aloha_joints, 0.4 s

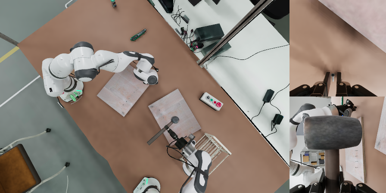R joints -35 -1 46 -147 89 107 -56, 385 -199 252, -6 96 -26, 4 -26 -97, 27. L joints -28 43 -7 -98 49 132 60, 612 252 15, 30 39 -87, -78 63 1, 15. Camera 325 -31 1357, 7 9 -99, 78 -62 0
[-0.497, 0.746, -0.122, -1.711, 0.857, 2.311, 1.046, 0.17, -0.608, -0.015, 0.808, -2.568, 1.551, 1.870, -0.985, 0.30]

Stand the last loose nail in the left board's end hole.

[-0.500, 0.750, -0.120, -1.705, 0.859, 2.310, 1.045, 0.00, -0.608, -0.015, 0.808, -2.568, 1.551, 1.870, -0.985, 0.00]
